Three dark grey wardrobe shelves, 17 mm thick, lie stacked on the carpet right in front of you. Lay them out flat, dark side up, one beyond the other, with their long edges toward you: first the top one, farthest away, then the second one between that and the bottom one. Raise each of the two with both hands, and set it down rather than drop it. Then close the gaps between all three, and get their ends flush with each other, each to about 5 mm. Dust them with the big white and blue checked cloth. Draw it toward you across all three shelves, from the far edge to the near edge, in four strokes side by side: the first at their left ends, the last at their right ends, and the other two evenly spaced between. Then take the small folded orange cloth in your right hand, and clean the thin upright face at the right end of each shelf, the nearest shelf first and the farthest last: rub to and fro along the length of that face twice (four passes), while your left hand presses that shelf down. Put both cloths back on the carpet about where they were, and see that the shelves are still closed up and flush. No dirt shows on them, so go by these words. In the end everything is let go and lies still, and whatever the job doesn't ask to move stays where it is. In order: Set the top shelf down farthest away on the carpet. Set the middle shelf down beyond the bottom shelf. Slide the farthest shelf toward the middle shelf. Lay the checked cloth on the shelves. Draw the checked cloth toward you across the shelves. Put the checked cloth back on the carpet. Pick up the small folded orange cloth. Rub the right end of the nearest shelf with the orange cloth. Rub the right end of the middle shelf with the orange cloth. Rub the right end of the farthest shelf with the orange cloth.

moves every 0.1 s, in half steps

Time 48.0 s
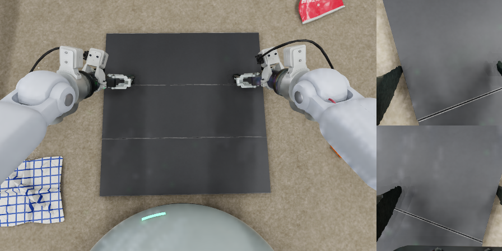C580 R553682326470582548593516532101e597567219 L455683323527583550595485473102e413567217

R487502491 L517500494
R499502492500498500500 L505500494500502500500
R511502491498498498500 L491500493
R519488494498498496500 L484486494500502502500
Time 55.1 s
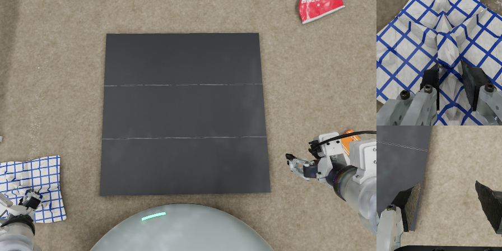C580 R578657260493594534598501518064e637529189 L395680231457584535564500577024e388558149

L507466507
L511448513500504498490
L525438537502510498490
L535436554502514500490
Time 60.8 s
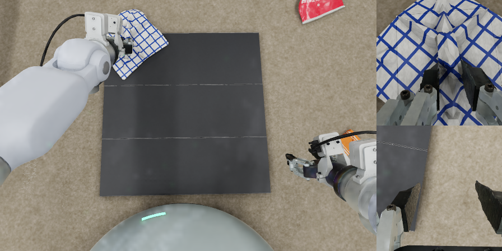C580 R578657260493594534598501518064e637529189 L459676346508578562599501486024e432565229

L502512422494500501490
L518506419494502499490
L520504420494502497490
L514504421
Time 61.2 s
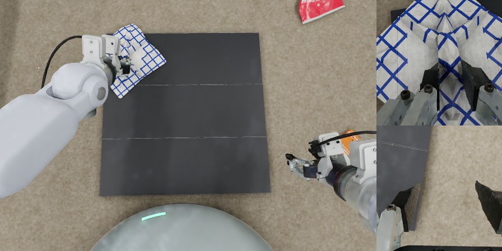C580 R578657260493594534598501518064e637529189 L459677333507580559599501486024e421569219

L516502421496502498490
L514504419494502499490
L512502421494502499490
L512502421
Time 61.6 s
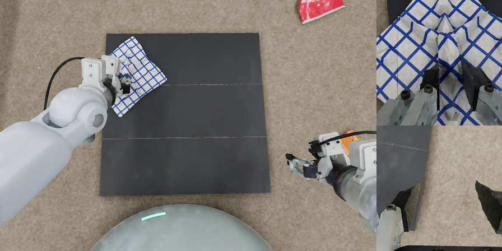C580 R578657260493594534598501518064e637529189 L460677317507582557599501486024e412571208

L510504419494502499490
L512504419494500499490
L512502421494500497490
L510504419494502497490
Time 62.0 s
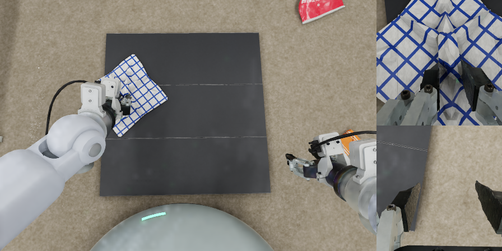C580 R578657260493594534598501518064e637529189 L460677302507583555599501486024e406572198

L508504420494502499490
L508504418
L510504419494500499490
L508504418494500499490
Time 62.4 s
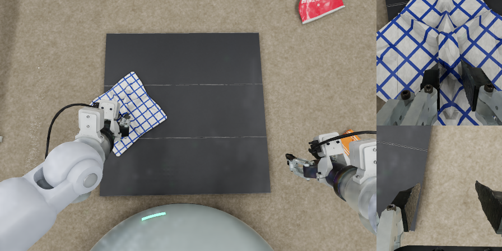C580 R578657260493594534598501518064e637529189 L460677287507585553599501486023e401571190

L510504419494502499490
L508504418494502499490
L510504419
L508504416494500499490
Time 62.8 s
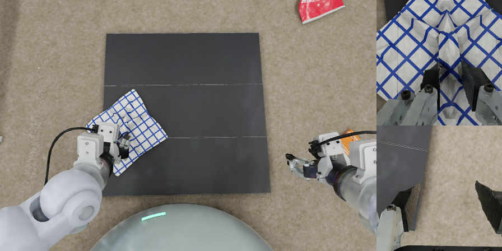C580 R578657260493594534598501518064e637529189 L461677274507586551599501486023e397570183

L508504416494500499490
L508502418
L508504416
L508506416
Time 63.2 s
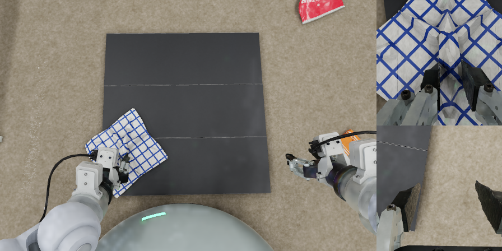C580 R578657260493594534598501518064e637529189 L461677258507587550599500486023e393567174

L508504418
L506504416
L506504418e493490451
L506502418e495490449
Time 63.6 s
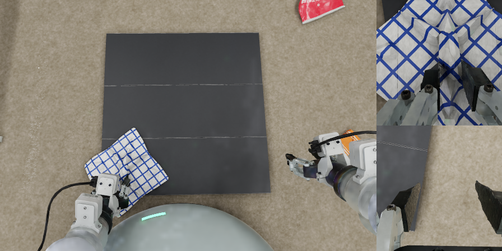C580 R578657260493594534598501518064e637529189 L462677242507587550599500486023e391565166

L504500418
L503484452
L504470480
L503450526
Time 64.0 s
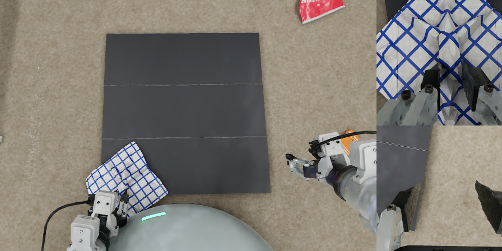C580 R578657260493594534598501518064e637529189 L462674234507587549599500486023e389562161

L501438556
L501434576
L501440570
L502466538
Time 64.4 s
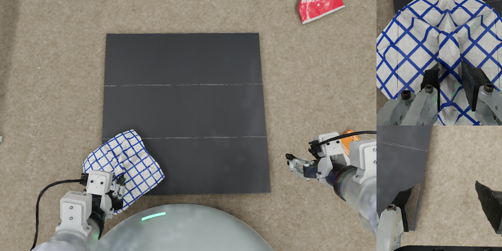C580 R578657260493594534598501518064e637529189 L462662247507587548599500486023e387561166

L500486516
hold
hold
hold
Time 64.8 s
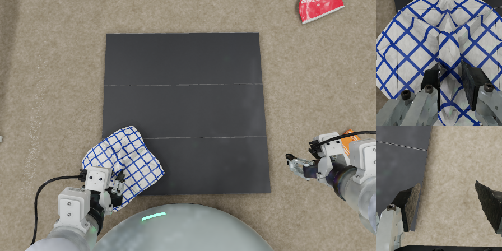C580 R578657260493594534598501518064e637529189 L462661248507587549599500486023e387561166

L509500527
L519500556
L521496574506500501490
L517498574506500501490
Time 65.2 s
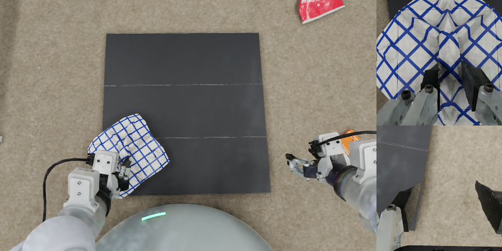C580 R578657260493594534598501518064e637529189 L466661258507586550599500485023e392566172

L519502570
L519500572504498498490
L519500572
L519502570504500500490e523514552
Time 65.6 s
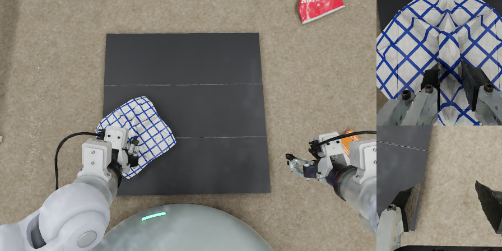C580 R578657260493594534598501518064e637529189 L471661272508585551599500485023e398570180

L519500572506500499490e521508554
L520502568
L522502568504500500490
L521500570
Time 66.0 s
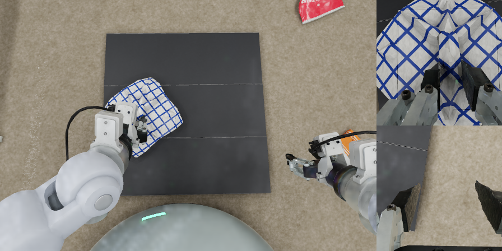C580 R578657260493594534598501518064e637529189 L475661286508584554599500485023e403573190

L517502570504500500490
L517502570e527500557
L518502568504498500490e524496559
L519500572
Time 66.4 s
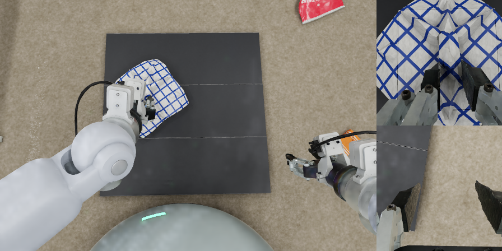C580 R578657260493594534598501518064e637529189 L480661300508582556599500486023e409573200

L522504568504500498490
L517502570
L516504568504500500490
L519502572
